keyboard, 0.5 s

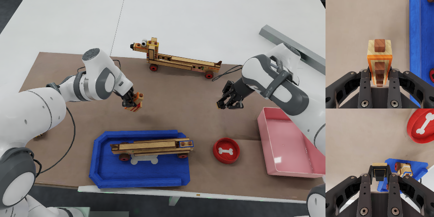R 283 778 489, -41 91 -4, 16 3 -99, 31. L -122 844 537, 34 94 3, 2 2 -100, 32. Camera 975, 2 86 51, 100 -2 0

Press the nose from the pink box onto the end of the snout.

R> a51 r3 w20 e1 j1 x31 L> d58 s5 q1 l7 x32
